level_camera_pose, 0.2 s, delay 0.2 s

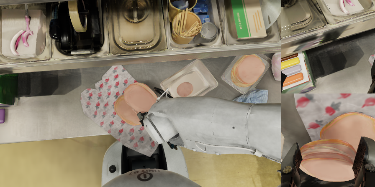R 42 692 46, -8 99 13, -82 1 -57, 75. L -463 455 72, 26 28 92, 96 0 -27, 120. Camera 762, 0 99 17, 100 0 0
R510673262492599513418501443075 L384614268526528592596500473120

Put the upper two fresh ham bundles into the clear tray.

R519667269500598517400500497060
